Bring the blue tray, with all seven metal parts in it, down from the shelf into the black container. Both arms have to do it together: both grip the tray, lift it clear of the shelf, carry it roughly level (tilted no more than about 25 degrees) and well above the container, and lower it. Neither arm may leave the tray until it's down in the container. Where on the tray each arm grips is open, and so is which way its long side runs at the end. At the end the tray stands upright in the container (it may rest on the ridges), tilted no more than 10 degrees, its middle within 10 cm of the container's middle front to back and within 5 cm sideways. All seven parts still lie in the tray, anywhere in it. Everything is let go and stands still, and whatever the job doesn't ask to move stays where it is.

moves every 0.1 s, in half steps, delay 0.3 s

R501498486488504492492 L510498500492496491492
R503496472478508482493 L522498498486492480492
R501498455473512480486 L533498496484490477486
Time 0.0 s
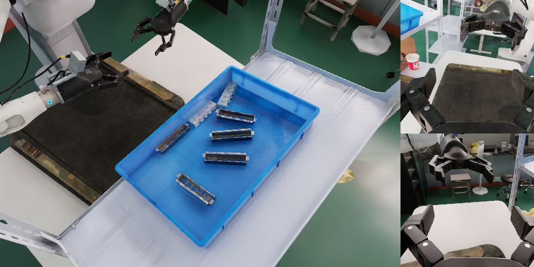C562 R442708439574514566566503425096e326699403 L456709452446512417416491554096e479699577

R501500448475512482490 L540496495482490476490
R500498438473512483486e476480499 L546494496485490476486
R502496433472512485490e481478495 L551494496486490477490e496496511
R501492429473512486486 L559494496485488476486
R502492428472510485490 L560496494488488476490
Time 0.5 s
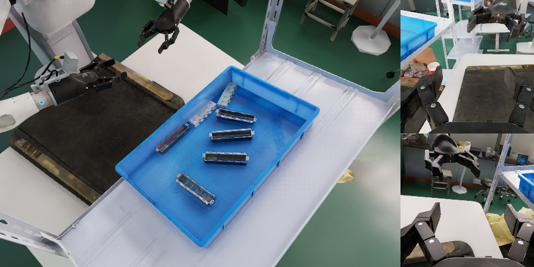C562 R443706429582514556557473423079e322698404 L463708451454510412413517547078e476700580

R501494429470510486486 L562494493488488476486
R502488428470510486490 L565494493487490475490
R502490428471510487485 L565492493487490475486
R502490428470510489490e493482495 L565490493488490473490
R502490431469510487494e492480494 L565490493488488473494
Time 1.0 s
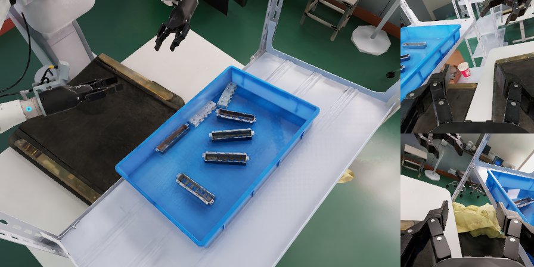C562 R444704410589515544545446429058e319695404 L479707449465508407417543535057e476700580

R503486425470512489500 L567490493490488475500
R503488425470512491500 L567492493491488474500
R503488425467510491500 L567490493490490472500
R504488427467510491500 L569492492491490474500
R504488429470510491500 L568492491491488474500e510494487
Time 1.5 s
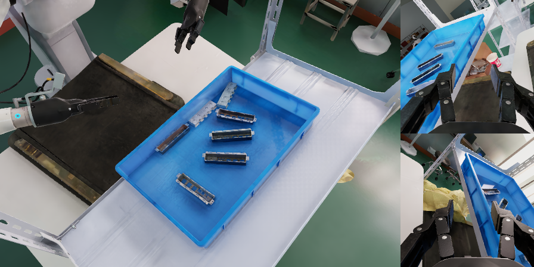C562 R444702392594517531532424444049e320692402 L495705448476507403428566522048e477702576

R504490429468510493500 L566490492493488472500e509494490
R505490428468510493500 L567494493494488474500
R507488430466508494500 L569492492493488472500
R507488430468508496500 L566494489494488474500
R508486431468508496500 L564494489495488473500
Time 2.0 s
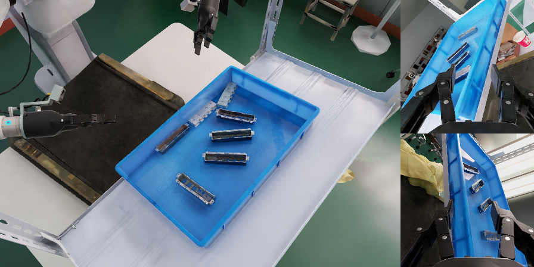C562 R445700373597518517522408468049e322690400 L513703446487504401446584510048e480701572

R507490430469508497500e514486489 L566494489495488473500
R508490428467510498500e514484489 L565494488495488473500
R507486427467510498500 L562494487495488473500
R507490427467508498500 L558498486497488471500
R511494431469508500500 L560500484498488473500
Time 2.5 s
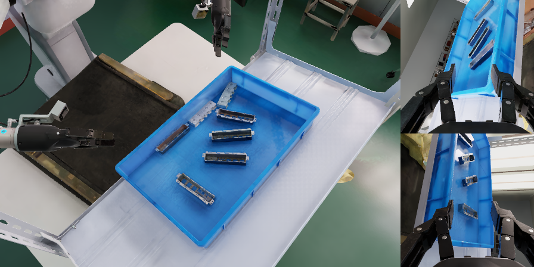C562 R446699355598518504519402495049e327688397 L529702444499502400470595502048e482701566

R514494439469506500500 L554504481498488473500
R514496436467506501500 L552506478498486473500
R518500443468506503500 L545512476498488473500
R520500452473506502500 L536512478498490476500
R513504469483504501500 L522508482498492486500
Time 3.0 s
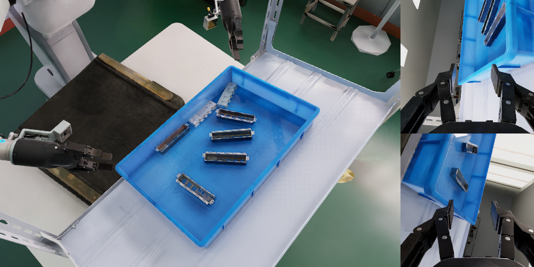C562 R448698336598519491521406527049e333686395 L545704439511498401500600498048e484702559

R513508479486502502500 L518504485500492487500
R515508480483502501500 L517508486500494484500
R515510480484502503500 L514508486500494487500
R511510485487502503500 L511506488500496490500
R508504491493502501500 L508504494499498493500
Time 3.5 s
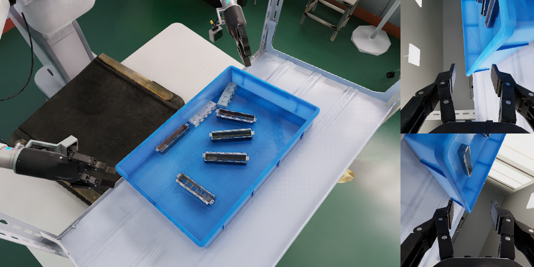C562 R451699328597518485523412541049e337685394 L550706435517496401515599499048e483705555

R508506494493502501500 L506502495501496494500
R508508494488502502500 L506498492500494490500
R509508492486500502500 L506506492500494487500
R508510491486500502500 L508508491500496487500
R509506492490502500500 L508504494500496490500
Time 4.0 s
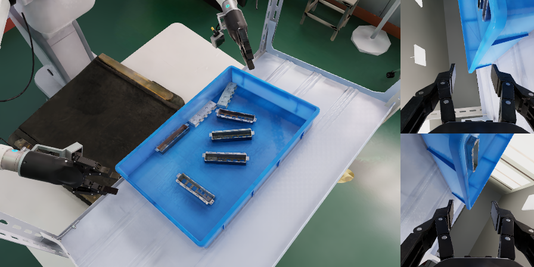C562 R453701325596518481525417549049e339687394 L552707433520495402524597500048e482707552

R506502498 L505498496
R501504502
hold
hold
hold
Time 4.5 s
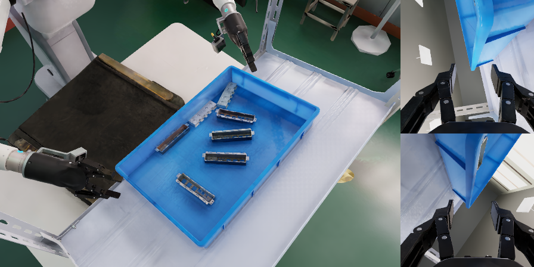C562 R454703324596518479527421556049e340689395 L554708432522493403531595501048e481708550

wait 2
R518506500 L502502483
R534510500 L504504468
R548514504500500500494 L504504458500502500495
R549512503500500500494 L504504458501502502495
R542510504500498500491 L501502463501502502491
R533506502500498500494 L503502472500500500494
R521500503500500500489 L503504482500500500489
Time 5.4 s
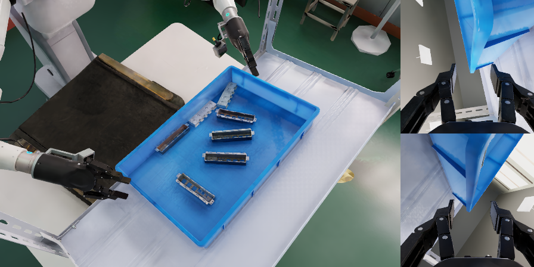C562 R461705324596517478527421555044e343690395 L555708425522493403530595500044e482707545

R517500504498500501492 L500504487500500500492
R507506502498500501463 L498500494500500500463
R503506503500500500467 L497500497500500500467
R501502502500500500480 L500502500502500499480
R504496505500498500487 L497498500502502499488e505492496
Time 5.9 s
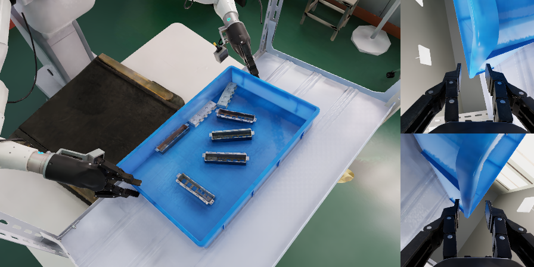C562 R466706324596518478527421555021e347691394 L555708420522493403530595500020e484705541

R504496505500498500487 L496498498500502500488
R502496506500498500487 L496498498500502500488
R502488506 L497490500
R504478505 L497480500
R501464504 L497466500
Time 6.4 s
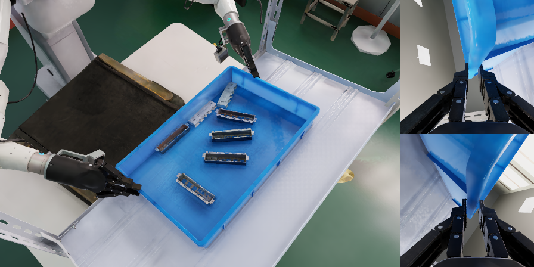C562 R466707323596518478528421555014e347690394 L556709421522494403530595501013e484705541

R503454503 L497456497
R503448503 L497452497
R503450503 L499454498
R503460503 L499464498
R504470502 L499472498
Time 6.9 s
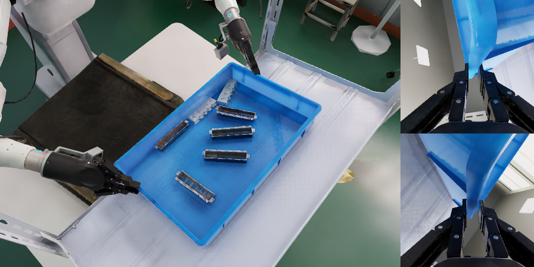C562 R466701323596519478528421554014e346688394 L556703421522495403529596501013e483705543

R504480502 L499482498
R503484503 L497486497
R501488502 L497488497
R503490503 L499490498
R504490502 L499492498
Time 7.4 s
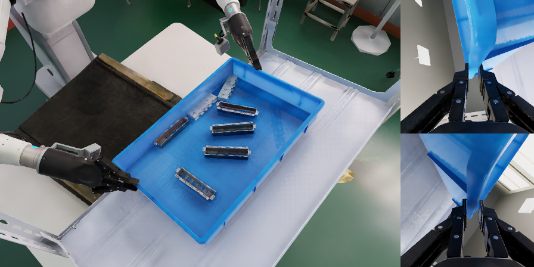C562 R466696323596519478528421555014e346686393 L556699421522495403529596501013e484705545

R504490502 L499490498
R504490502 L499490498
R503492503 L499492498
R503494503 L499494498
R503496503 L499496498
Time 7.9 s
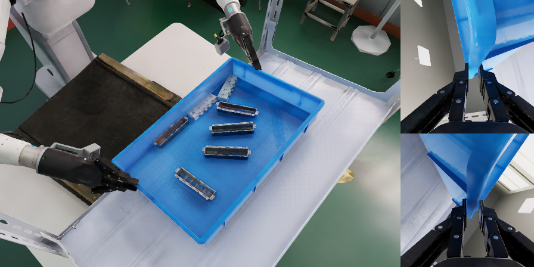C562 R466696323596519478528421555014e346686393 L556699421522494403530596501013e484705545

hold
hold
hold
hold
R489502506 L490500500
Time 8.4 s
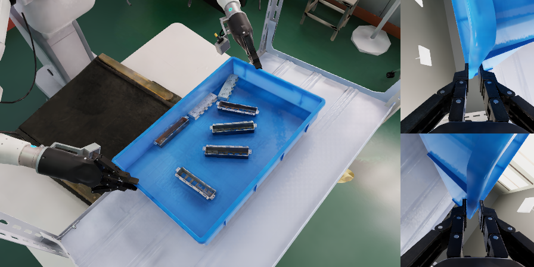C562 R466695323596518478527421555014e343687393 L556697421522494403530595501013e483706546

R479502509 L478500502
R460508515500502500490 L464504507500502497490
R447512521 L455506509500504497490
R434516524500504500490 L447506508
R430518525 L442506509502506499490
R428526526500504500490 L441508510500506497490
R429528528 L442510512500506497490
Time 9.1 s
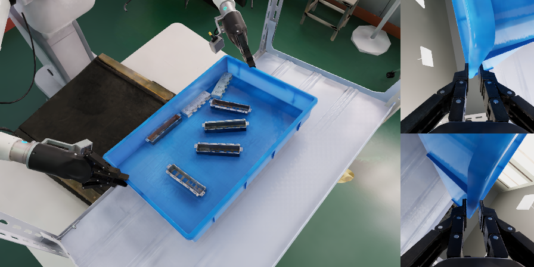C562 R456694327596516476527421555014e334690397 L548697422521493402530595500013e479710551

R431532526501504502490 L441512510
R431532526498504501490 L442510509499504496490
R431534529498504501490 L444512510499506496490
R432538531501504502490 L445514509497506497490
R433540529501504502490 L445514512497506497490
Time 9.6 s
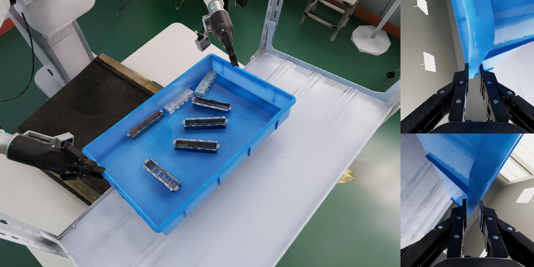C562 R439696333595513473526421555014e316695406 L534699425517492402533594498013e472716558

R433540529500504500490 L444514510
R435542531500504500490 L445514512497506497490
R436540532500504500490 L448514512497506497490
R437540537500504500490 L451516512499506498490
R437540537500504500490 L452514514497506497490
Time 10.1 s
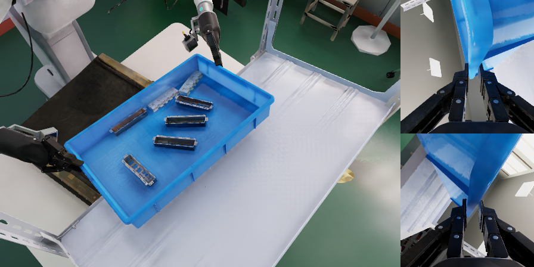C562 R422701339594509468526421555014e303700419 L521702428512490401536593495013e465721563

R441538539500504500490 L453514516497506497490
R441538539500504500490 L452514517
R442536540500504500490 L453512518499504498490
R445536543500504500490 L456514519497506497490
R446534548500504500490 L458514522499506498490
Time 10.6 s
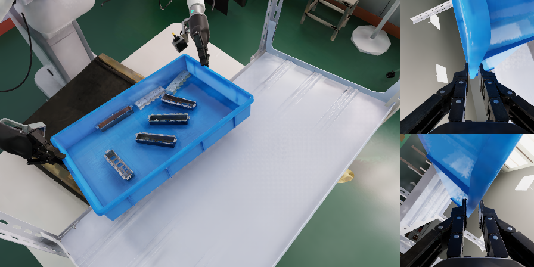C562 R407707347593506464527421555014e297707435 L509706432507489401539592492013e458724567

R446534548501504502490 L457516523500506500490
R447530549501504502490 L458516524500506500490
R448528551501504502490 L458514524500506500490
R448528551501504502490 L459516526500506500490
R451528554501504502490 L459516529500506500490
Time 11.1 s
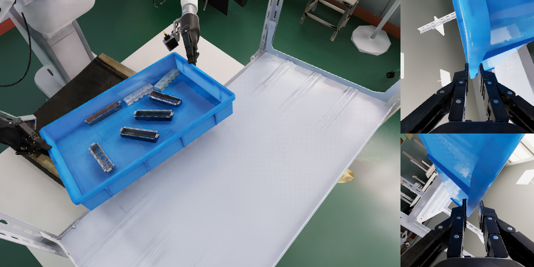C562 R392712358591505460528421554014e294711451 L499710437503488401540591490013e452726571

R452526555503504503490 L459518532500506500490
R452524555503504503490 L460518533501506502490
R452522558 L460518536
R453520560501502502490 L458518540500504503490
R455520558 L458520543
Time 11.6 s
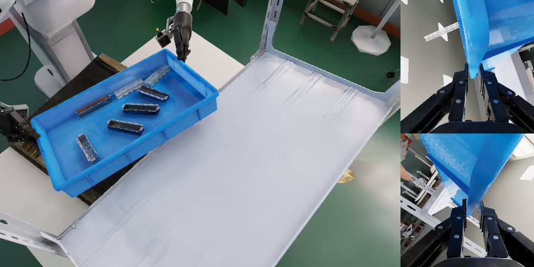C562 R379716370589505455531421553014e293711466 L489713444498487401540591487013e446726576

R455522558503502503490 L456522544500504503490
R455524558 L456526544
R454526557504500505490 L453528544501504504490
R454532554505500506490e477456532 L454538541502504506490
R455536553505500506490e475452529 L455540540505504506490
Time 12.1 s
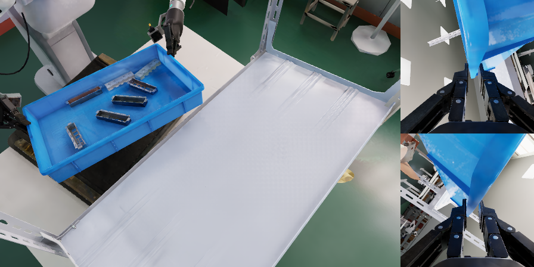C562 R367720383588505453532421552014e292708478 L479717454496487401539591486013e438725582

R456546550508502506490 L459546532506504508490
R460548549509502508490 L463550528506504508490
R463552546510504509490e487466521 L470556520509506508490
R463560543512504508490e486464517 L472562516509506508490
R465564542512504508490 L475566510511508507490
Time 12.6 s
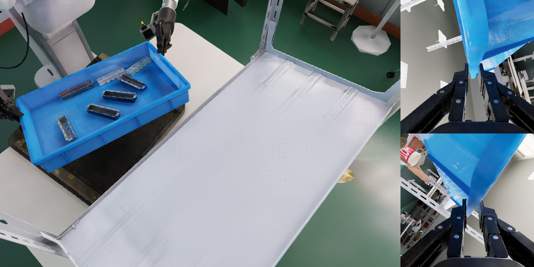C562 R355727395586510451537421549014e289701486 L469727463493489401535593488013e432724587

R469564538512504508490 L478566505512508508490e524494504
R475568536514504507490 L484568500511508507490
R478572536514504507490e496486508 L489572499511508507490
R483572532514504507490e497488505 L493570495511508507490
R483574530514506507490 L494572492512508505490
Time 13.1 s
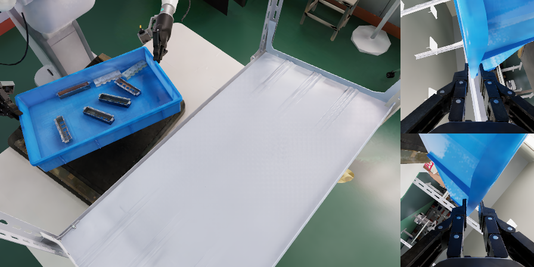C562 R347742403583520447545420540014e288697490 L464743465488497401528596494013e435724586

R489574525512504505490 L494570492512508505490e543496483
R494570521512502505490 L496564495511506504490e540494485
R500550516508500504490 L499546498508504504490
R502540512507498502490 L498538501507502502490
R503540510507498502490e494502484 L497536503507502502490
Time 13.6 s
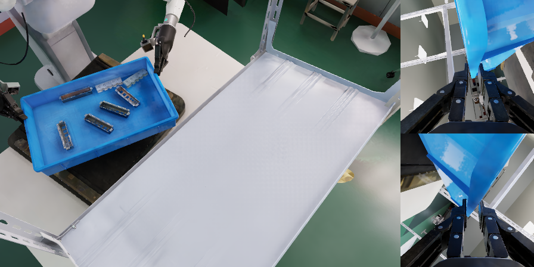C562 R342758408578528444550419529014e289698491 L463759462482505402524597501013e443725581

R503536510505498503490e493498485 L497536503505502503490
R502528509505498503490 L496528501
R500524510504496502490 L494524502504502502490e511494501
R502522509504496502490 L494520502e511492507
R506520508 L498520504505500503490
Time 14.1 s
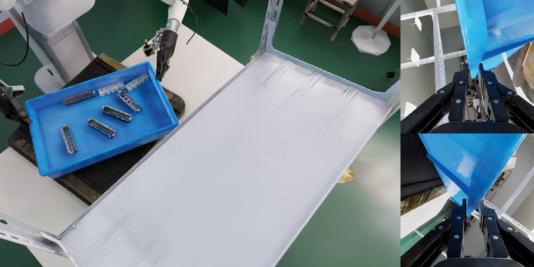C562 R342766409577531444552418526014e289700488 L464767462481508402523597504013e447725577

R505518509 L498518504
R506518511504496502490 L499518506
R506518511504496502490 L499520506
R505514509 L498514504
R503510510 L495512504
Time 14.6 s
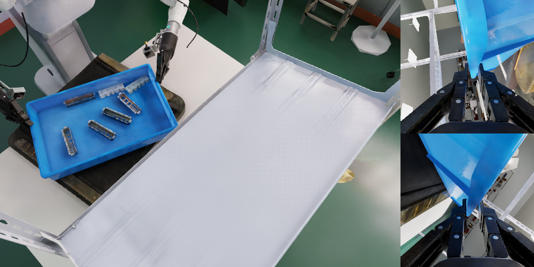C562 R342770409577532445552418524014e290702486 L463770462481510402521598506013e449725576

R503508510 L497512505
R503508510 L497510505e500494510
R503508510 L497510505e499494511
R503508510 L497512505
R504506507 L497510505
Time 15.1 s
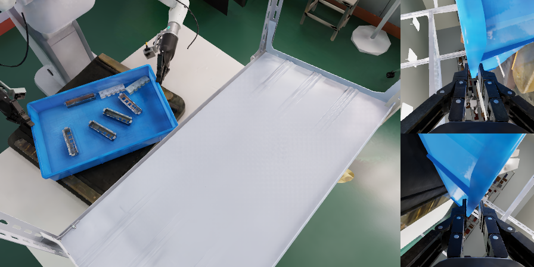C562 R342771409577533445552418524014e290702486 L464770461481509402521598505013e450725575

R504504507 L497510505
R504502507 L498508504
R502502506 L497508503
R502502506 L497508503
R502502506 L497508503
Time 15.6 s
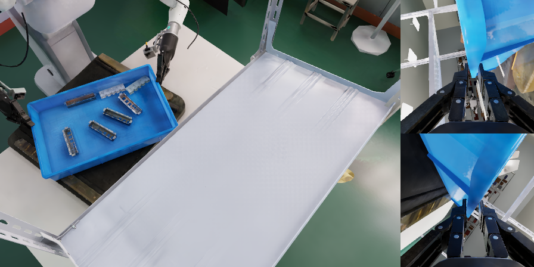C562 R342771409577533446552418524014e289702486 L464770462481510402522598505013e451725576

R501502504 L497506503
R501502504 L497506503
R501502504 L496506501
R501502504 L496506501
R501502504 L497506503
R501502504 L497506503
R503502503 L496506501
R503502503 L496506501
R503502503 L496506501
L496506501
R503502503501500502521 L497506503503502500522
R503502503501500502521 L497506503503502500522
R498502501500502500517 L497504500503500500518
R490506498501502502505 L505492496500498500505
R491506495 L506492498
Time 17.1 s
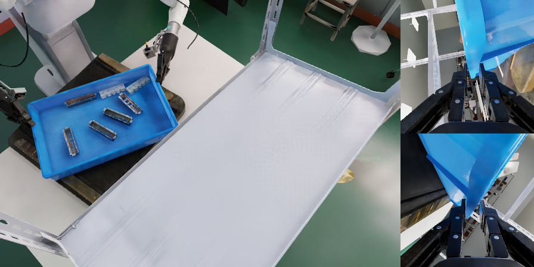C562 R344770410578533447552418525030e289702486 L463772462480512403521597507029e451724576

R491502492 L507494499
R492502494 L506494498
R484492490500502500514 L518492503499500498513
R476482486500502500514 L529490510499500498513
R467468486500500500509 L541484515500498500509
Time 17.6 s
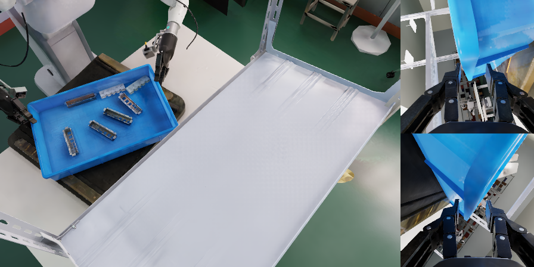C562 R343771410578534447552418524034e289701486 L462772462480512403521597507034e451724577

R466462487 L537480516
R475472489 L529484513
R481466493 L527478511
R478454492e482458510 L529466510
R481458493500502503500 L525464508
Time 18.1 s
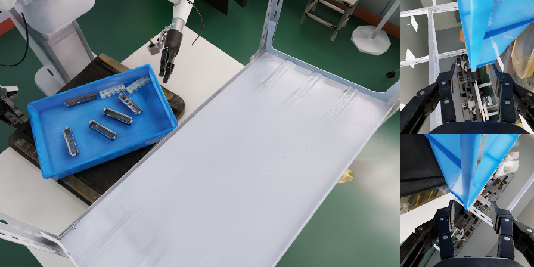C562 R336765407578534447552418524047e286697484 L470768465480511403521597507047e456721577

R486472496e489466512 L516476507e510476525
R490488500 L508492504e508484516
R494498499 L505500503
hold
hold
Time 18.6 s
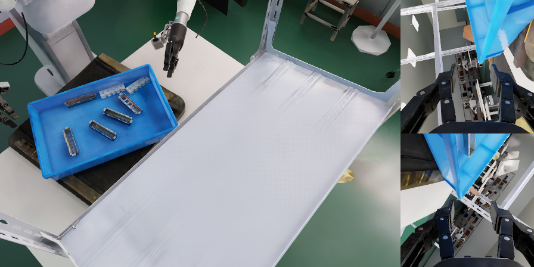C562 R333757406577534446553418523047e283691485 L474761467480511403521597506047e458718580

hold
hold
hold
hold
hold
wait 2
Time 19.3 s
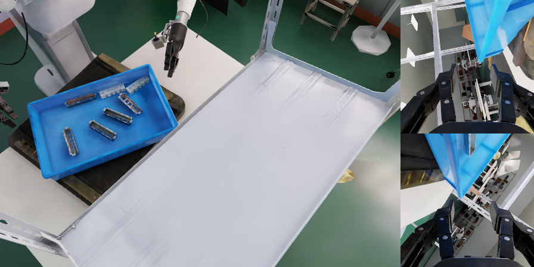C562 R333757406577534446553418523047e283690485 L474761467481511403521597507047e458717581

hold
hold
hold
hold
hold
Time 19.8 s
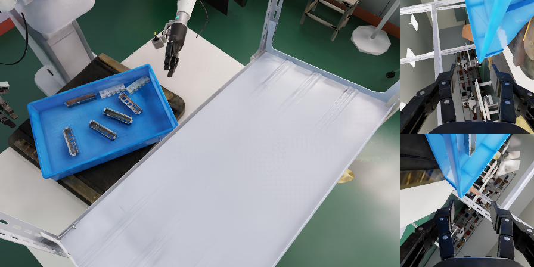C562 R333757406577535446553418523047e283690485 L474761467481511403521597507047e458717581

done
